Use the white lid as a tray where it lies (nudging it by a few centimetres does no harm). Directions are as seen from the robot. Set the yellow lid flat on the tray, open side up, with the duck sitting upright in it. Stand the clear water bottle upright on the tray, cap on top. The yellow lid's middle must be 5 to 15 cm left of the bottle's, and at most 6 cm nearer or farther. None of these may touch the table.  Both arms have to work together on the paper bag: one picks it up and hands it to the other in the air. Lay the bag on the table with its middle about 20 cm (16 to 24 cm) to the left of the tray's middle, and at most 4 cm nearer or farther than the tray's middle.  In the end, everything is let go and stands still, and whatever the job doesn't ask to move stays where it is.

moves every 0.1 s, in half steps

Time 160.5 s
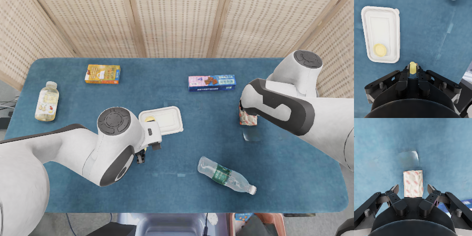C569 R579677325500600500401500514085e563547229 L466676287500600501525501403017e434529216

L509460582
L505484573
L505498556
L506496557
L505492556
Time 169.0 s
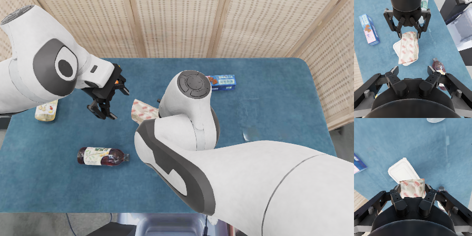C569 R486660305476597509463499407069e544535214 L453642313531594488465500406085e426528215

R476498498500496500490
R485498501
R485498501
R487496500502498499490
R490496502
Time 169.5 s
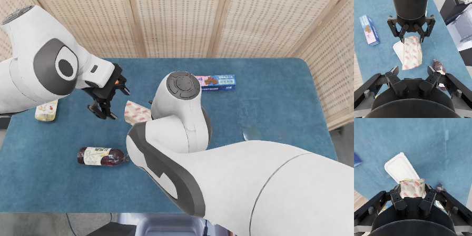C569 R481660305476597509465500406069e543536215 L454642314532594488465500406085e426528215

R490498502
R489498500
R492498501
R499496504
R504498505
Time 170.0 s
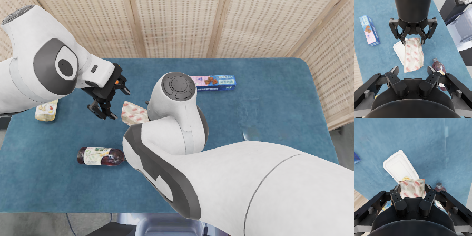C569 R479660304476597509465500406069e542536215 L454642314532594488465500406085e426528215

R503498503
hold
R501498504
hold
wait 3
L508518497
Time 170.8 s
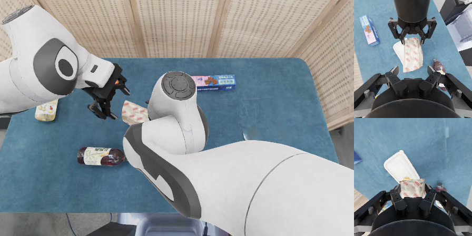C569 R479660305476597509465500406069e542536215 L454643313532594488465500406085e426528215

L513534495
L511530496
L508524497
L506516498
L508522497
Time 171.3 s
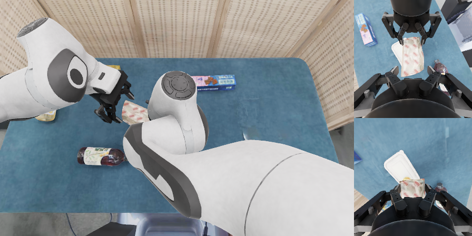C569 R479660305476597509465500406069e542536215 L457649312532594488465500406085e426529218

L506516500
L503510501
L502510499
L504516499
L504514499
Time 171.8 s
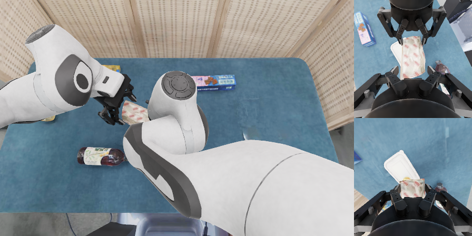C569 R479660305476597509465500406069e542536215 L458652312533594488465500406085e425530219

L504512499
L504512499
L502510499
L500506500503498501467
L498500501503498501467
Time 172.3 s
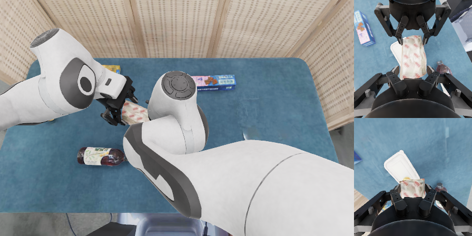C569 R479660305476597509465500406069e542536215 L458654312532594488465500406076e425530221

L499500498500500500471
L500500500500500500480
L500500500500500500483
L500500500500500500483
L500500500500500500483
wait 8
R499500498500500500516
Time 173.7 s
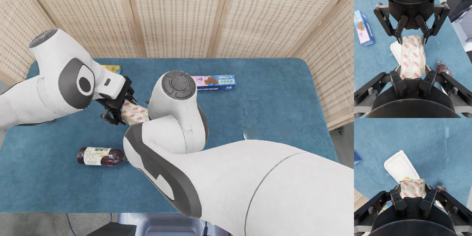C569 R479660305476597509465500406069e542536215 L458654312532594488465500406069e425530220

R499498498500500500516
R499498498500500500516
R504502501498502501508
R517482500
R516456498
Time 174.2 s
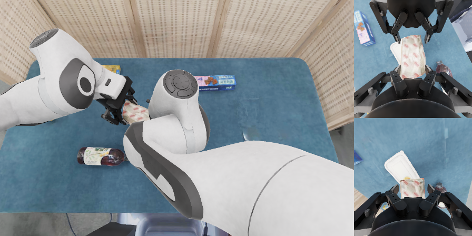C569 R480657305475597509465500406085e543535213 L458654312532594488465500406069e425530220

R534448481
R550462467497500499500
R563480464496502499500
R560488467494502500500 L489508506500502500490
R558494466494500500500 L478514510499506498490
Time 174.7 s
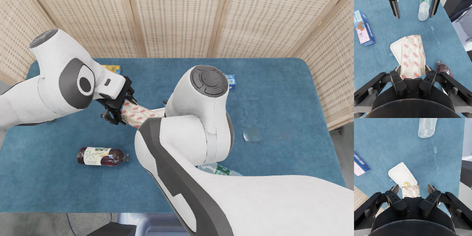C569 R493649297476597506465497407085e545529200 L457655313533594488464501407069e424531221

R561502463494502500500 L471520515499508498490
R542504476 L481512511
R540502477496502499500 L481512511497510497490
R547506470494502500500 L473516512494518496490
R567508463492502501500 L460524519492522495490
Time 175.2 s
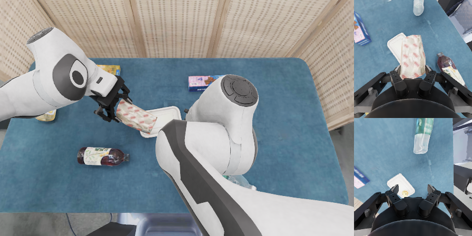C569 R507651289476597501463492408085e546526193 L450660316534592482455499411069e420535228

R546504475 L472516517494514496490
R539504477496500499500 L480510514496514495490
R545508471494502500500 L474512512496520495490
R565510463492502501500 L462522518493522494490
R545504477 L472518517496514495490
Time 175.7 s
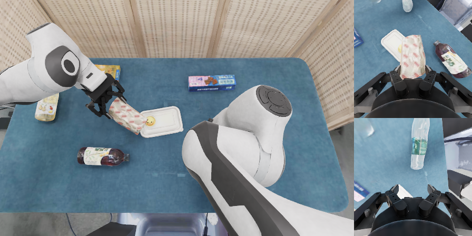C569 R521653282476597496462487409085e547525188 L442665320535590473441499419069e414542237

R536504476496502499500 L477514513497514497490
R547508470494502500500 L476514511495520498490
R567510461493502498500 L466522519492522495490
R545504477 L474520516496514495490
R536506476496502499500 L479516512497514497490
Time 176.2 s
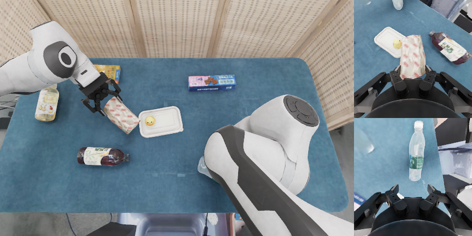C569 R532655275476597492460483410085e548524184 L436671324534587465430499429069e409551245

R547510470494502500500 L477514508497520497490
R569514462492502501500 L472526517493522494490
R541506479 L479522512494512496490
R531508480496502499500 L484518508495510498490
R537514474495502498500 L486514507497516497490
